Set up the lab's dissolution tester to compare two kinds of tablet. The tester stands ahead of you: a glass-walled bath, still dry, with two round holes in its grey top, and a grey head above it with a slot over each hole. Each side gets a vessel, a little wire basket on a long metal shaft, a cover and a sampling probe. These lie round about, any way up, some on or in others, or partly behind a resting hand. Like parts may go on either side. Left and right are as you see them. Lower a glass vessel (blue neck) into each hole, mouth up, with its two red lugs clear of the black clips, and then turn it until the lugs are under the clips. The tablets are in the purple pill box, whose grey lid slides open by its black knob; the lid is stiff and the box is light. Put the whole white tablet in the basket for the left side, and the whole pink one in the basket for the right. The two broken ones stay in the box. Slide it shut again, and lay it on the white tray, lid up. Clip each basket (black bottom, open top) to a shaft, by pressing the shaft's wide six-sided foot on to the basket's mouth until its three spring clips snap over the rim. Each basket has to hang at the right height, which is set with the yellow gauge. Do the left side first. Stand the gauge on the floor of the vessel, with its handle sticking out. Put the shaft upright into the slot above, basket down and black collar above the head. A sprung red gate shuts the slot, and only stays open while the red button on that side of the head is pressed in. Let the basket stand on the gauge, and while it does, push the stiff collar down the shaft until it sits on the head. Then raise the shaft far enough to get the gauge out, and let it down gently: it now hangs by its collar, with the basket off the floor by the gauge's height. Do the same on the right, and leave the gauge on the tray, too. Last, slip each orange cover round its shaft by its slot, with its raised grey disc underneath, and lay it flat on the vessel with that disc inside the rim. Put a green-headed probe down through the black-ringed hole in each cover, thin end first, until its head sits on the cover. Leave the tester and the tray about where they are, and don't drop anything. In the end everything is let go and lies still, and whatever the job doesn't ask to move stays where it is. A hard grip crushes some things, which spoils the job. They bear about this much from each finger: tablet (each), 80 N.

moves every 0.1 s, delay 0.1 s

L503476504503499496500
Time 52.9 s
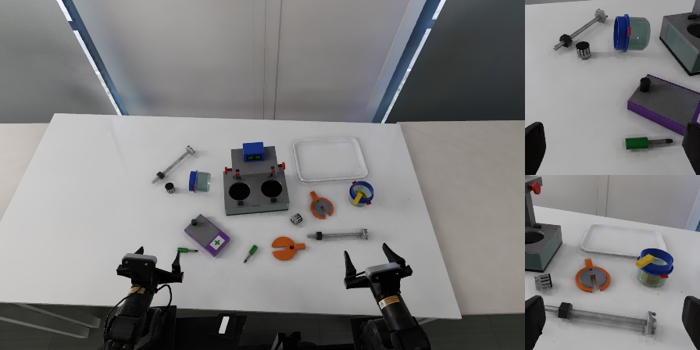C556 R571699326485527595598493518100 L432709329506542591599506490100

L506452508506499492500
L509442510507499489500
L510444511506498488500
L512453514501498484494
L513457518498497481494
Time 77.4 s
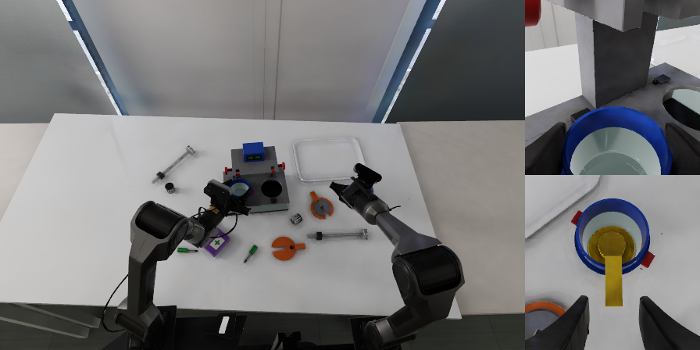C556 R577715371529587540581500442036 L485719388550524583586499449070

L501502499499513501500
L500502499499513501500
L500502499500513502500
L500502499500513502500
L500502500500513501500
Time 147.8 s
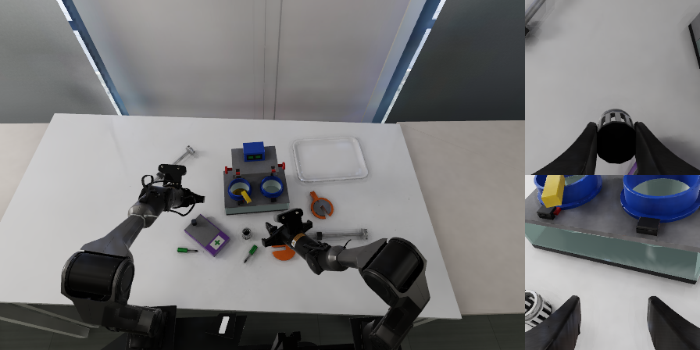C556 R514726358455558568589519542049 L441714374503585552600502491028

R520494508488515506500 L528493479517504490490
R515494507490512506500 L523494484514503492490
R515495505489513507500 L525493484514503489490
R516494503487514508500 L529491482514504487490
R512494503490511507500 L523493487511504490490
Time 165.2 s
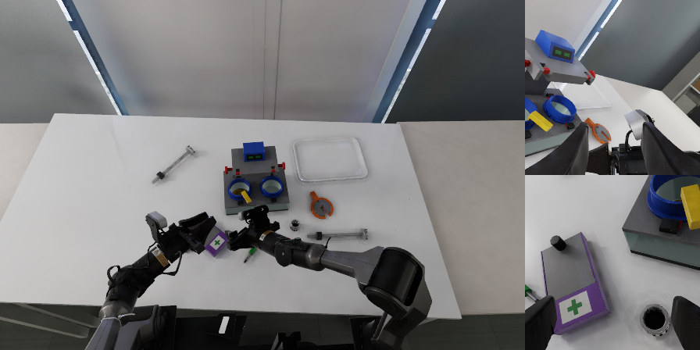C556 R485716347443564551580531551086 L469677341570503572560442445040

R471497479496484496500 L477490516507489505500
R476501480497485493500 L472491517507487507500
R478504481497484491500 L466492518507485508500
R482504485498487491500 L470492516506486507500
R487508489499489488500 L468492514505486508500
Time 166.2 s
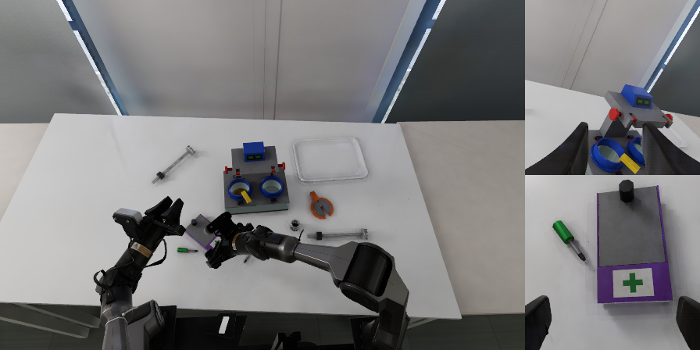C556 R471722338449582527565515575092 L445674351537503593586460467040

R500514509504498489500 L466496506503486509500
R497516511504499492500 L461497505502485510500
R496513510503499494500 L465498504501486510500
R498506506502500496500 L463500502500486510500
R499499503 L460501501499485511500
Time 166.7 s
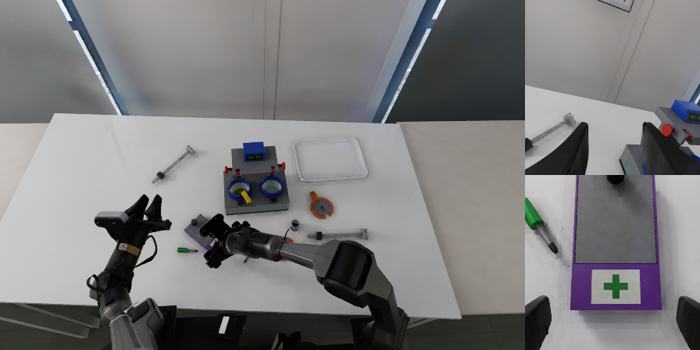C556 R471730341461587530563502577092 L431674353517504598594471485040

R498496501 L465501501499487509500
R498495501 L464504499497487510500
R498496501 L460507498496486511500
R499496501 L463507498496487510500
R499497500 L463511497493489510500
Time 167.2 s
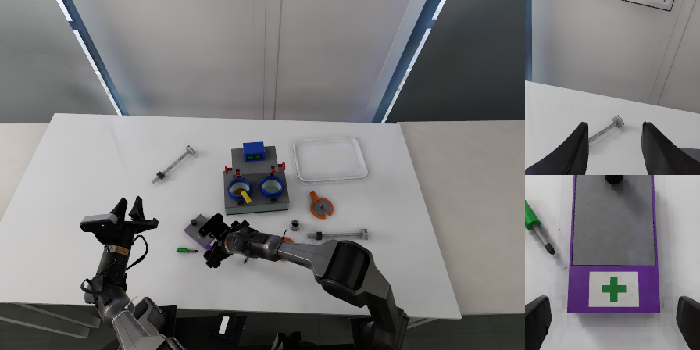C556 R471730342462587531563500577092 L417676352497507600599484504040

R500498500 L461515496491489511500
L465514497492491510500
L473523500489496511500
L478531503485500511500
L484526503487501508500
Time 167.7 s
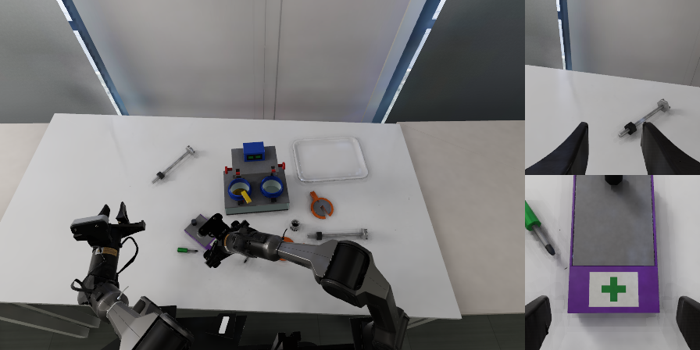C556 R471730342462587531564500577092 L405683351485518597599498516040

L495527507488507507500
L506531511488512505500
L507524511490511504500
L515523512491514504500
L521525513491516503500
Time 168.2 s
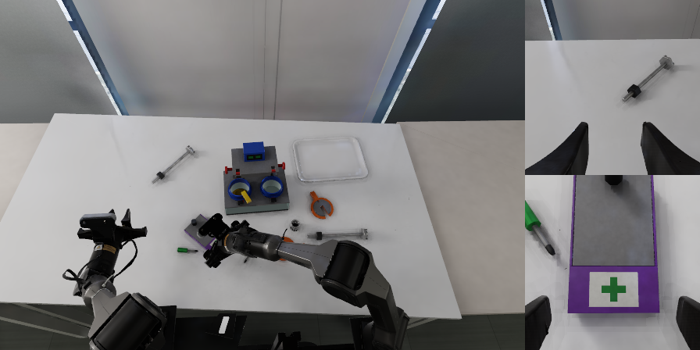C556 R471730342462587531564500577092 L405696353492533594600508505040

L518521511493514502500
L521521510494515502500
L526523510493517501500
L524518509495515501500
L528518508495517501500
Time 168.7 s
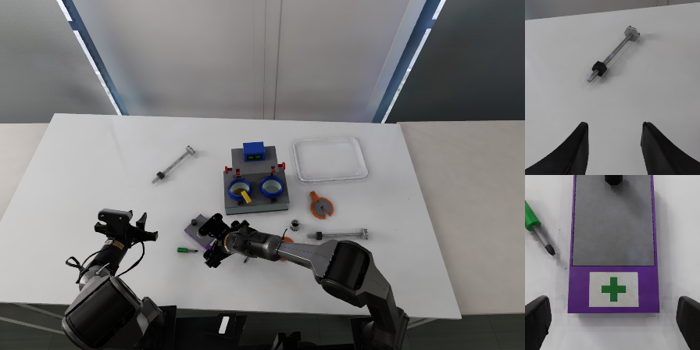C556 R471730342462587531564500577092 L414706356510544589598508485040

L531519507495518500500
L528516506496516500500
L531517504496517500500
L535518503496518499500
L531515503497516499500
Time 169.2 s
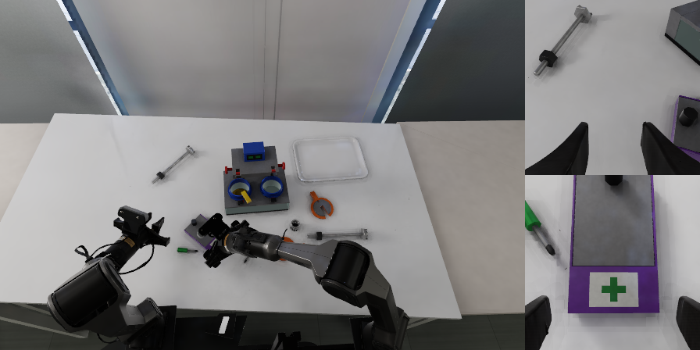C556 R471729342462587531564500577092 L425714357528551581593506464040

L530514501497516499500
L528513500497515499500
L527513499497514499500
L524510500498512499500
L520508502499510499500
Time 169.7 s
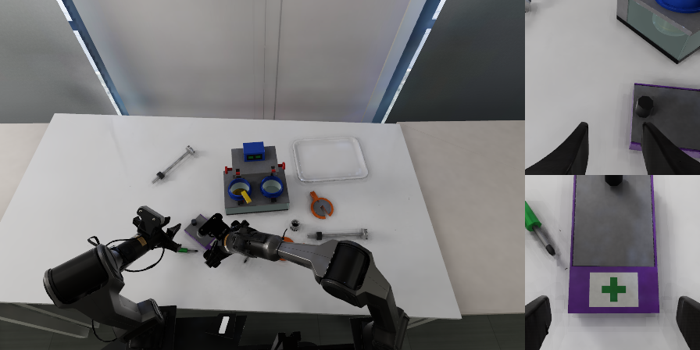C556 R471729342462587531564500577092 L437721356544556570584502446040

L516507504500507499500
L513506506501505499500
L510504507501503499500
L508503507501503499500
L508503507
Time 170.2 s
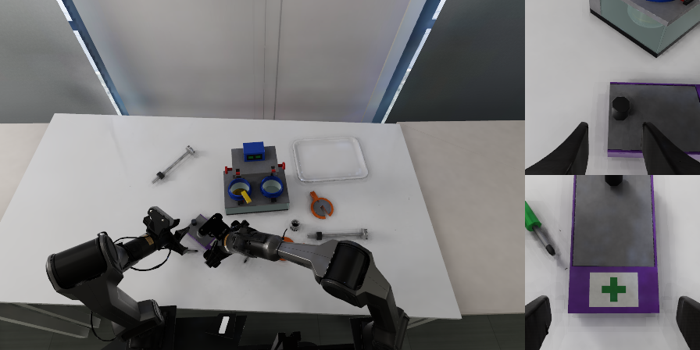C556 R471729342462587531564500577092 L442725356550558565579501439040

L508503507501502499500
L507503507
L504501506
L502499506
L501499505
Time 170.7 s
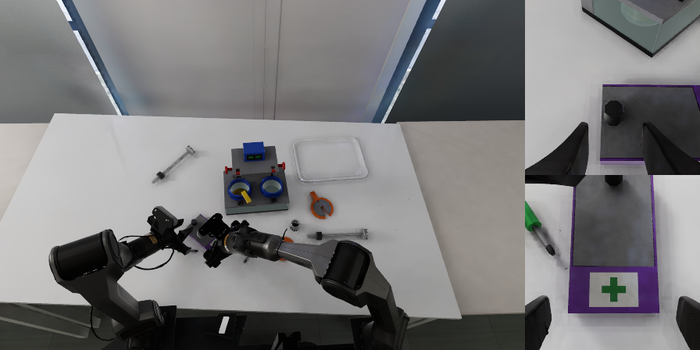C556 R471729342462587531564500577092 L444726356551558564578501437040

L501499505
L501498505
L501498505
L501499503
hold
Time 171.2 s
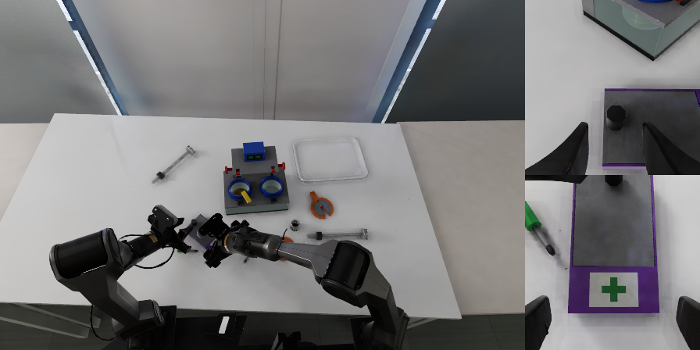C556 R471729342462587531564500577092 L445726357551557564578501437040

hold
hold
hold
R496507503 L505505505500501499500
R492514507 L510509510
R491518508 L510510512
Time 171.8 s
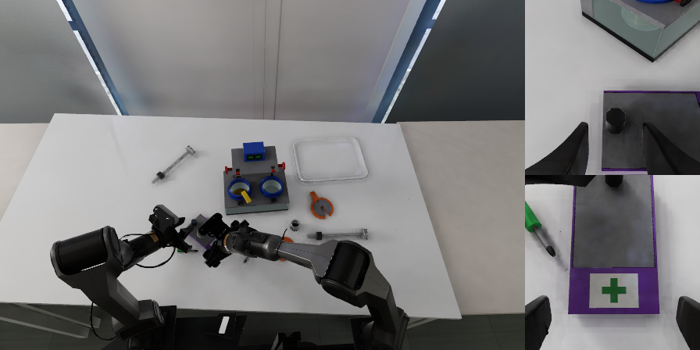C556 R470730342462587531564500577092 L446727358552557564577500437040

R492520507 L508508511
R494517506 L506506509
R495514506 L505505508
R497510506 L503504505500500500492
R498507505 L501502503500500500492
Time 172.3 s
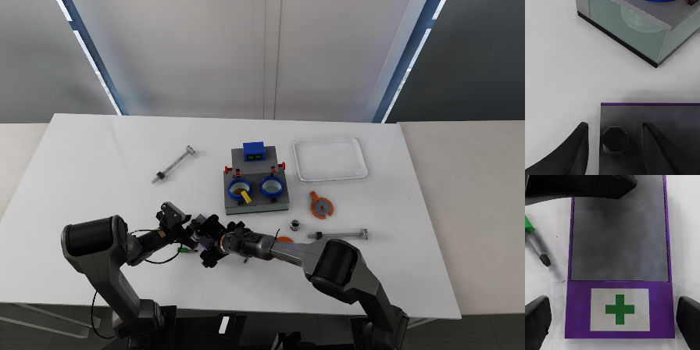C556 R467735343462587531563501577092 L449730362553556564577500436038

R499505505500501500493 L501501501500500500490
R500505504500501500493 L500500500500500500494
R500505504500501499490 L500500500500500500491
R501505504500500499494 L500500500500500500494
R501504503500500499480 L500500500500500500483
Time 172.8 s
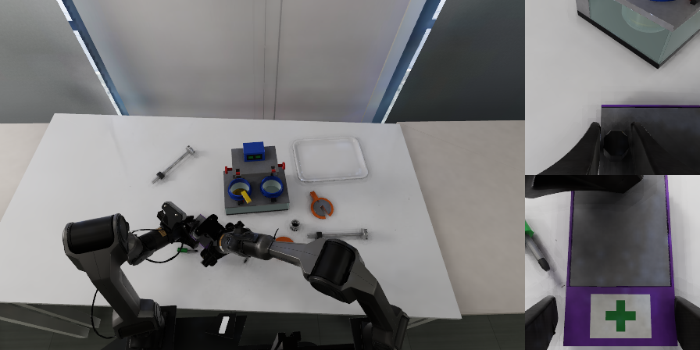C556 R466736344462587531564501577080 L449731363553557564577500436022

R502503502500500499482 L500500500500500500485
R501502501500500500489 L500500500500500500492
R500502500500500500489 L500500500500500500492
R500502500500500500489 L500500500500500500492
L494500505
L487500509
L482500513
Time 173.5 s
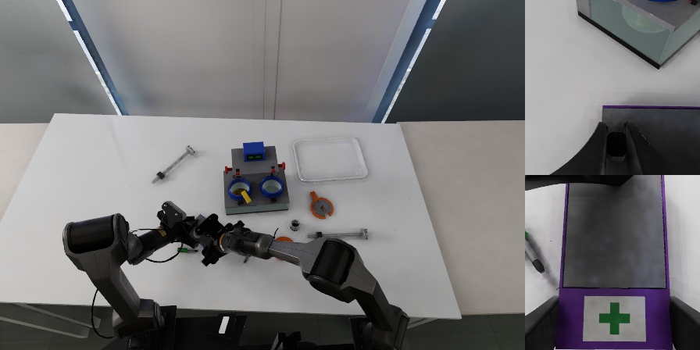C556 R467736344462587531564501577074 L449731363553556564577500436015

L479500515
L479500515
L479500515
L479500514
L481500513
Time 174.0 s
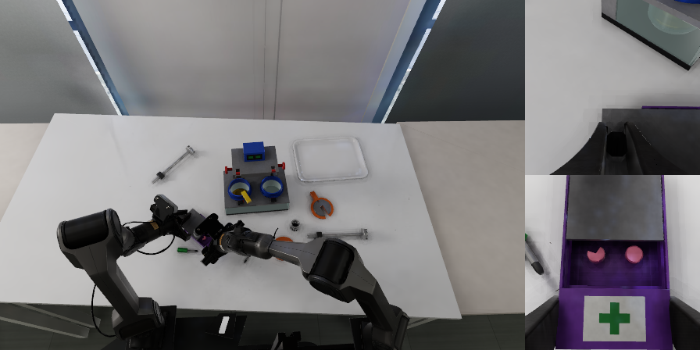C556 R466736345462587531564501577074 L442731369553556564577500436016

L485500510
L487500508
L488500507
L489500506
L490500505
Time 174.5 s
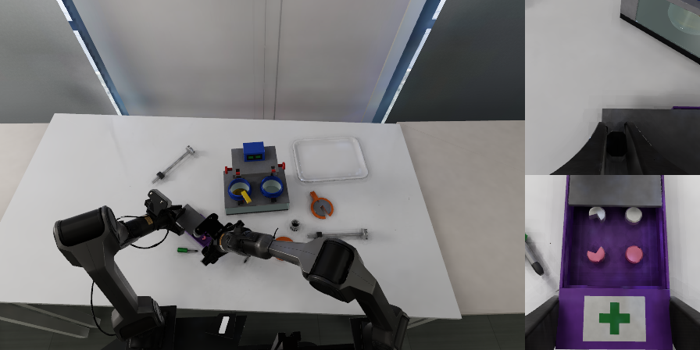C556 R466736345461587531564501577074 L437731373553556564577500436016

L490500505
L490500505
L491500504
L493500502
L495500501
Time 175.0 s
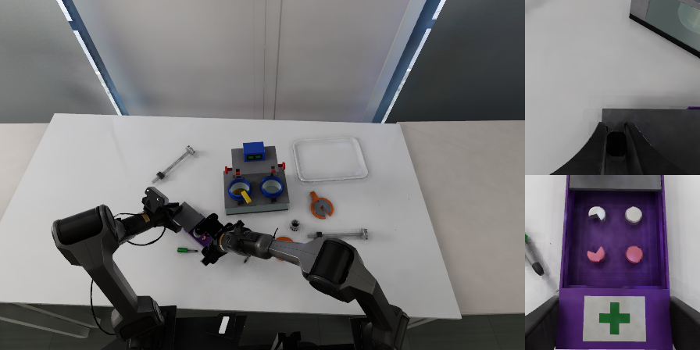C556 R466736345461587531564501577074 L435731375553556564577500436016

L496500500
L496500500
L497500500
L498500500
hold
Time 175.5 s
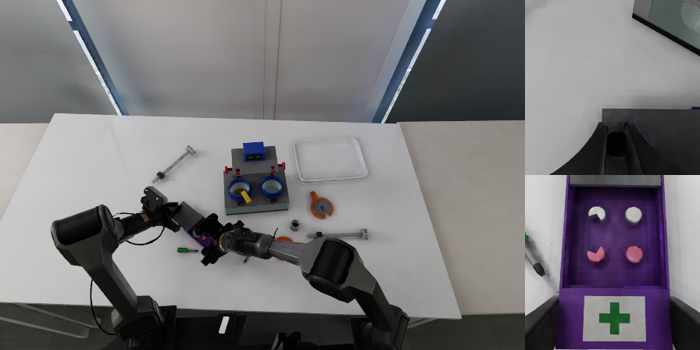C556 R466736345461587531564501577074 L434730375553556564577500436016

hold
R502501500
hold
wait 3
R502500500499500499521 L500500500500499500519
R502500500500500499521 L500500500500499500519
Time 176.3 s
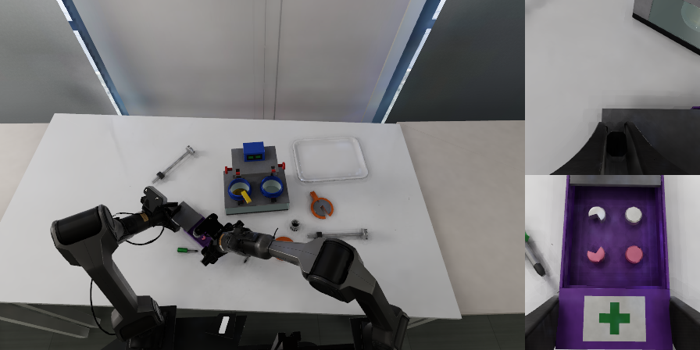C556 R466736345461587531563500577077 L434730375553556564577500436018

R501499500499501500514 L500500500500499500514
R496494502500502503500
R495493502500502503500
R496493502500502503500
R496494502500502503500
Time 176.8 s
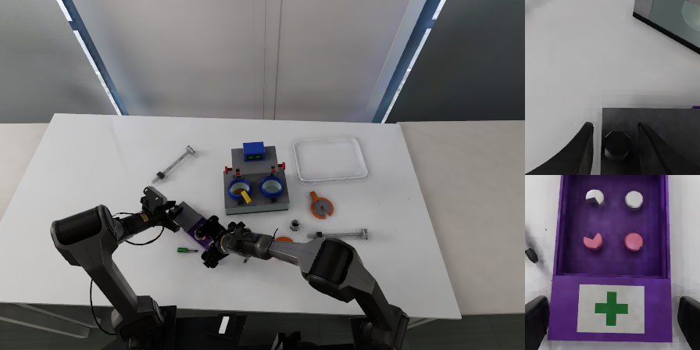C556 R468738344464588530562499578093 L434731375553556564577500436033

R500480499501502503500 L498487497500500501500
R505467495502501504500 L495473493
R513458497502502504500 L492472497501499504500
R521459499502501503500 L491479502502498507500
R520471501 L491489506502498507500
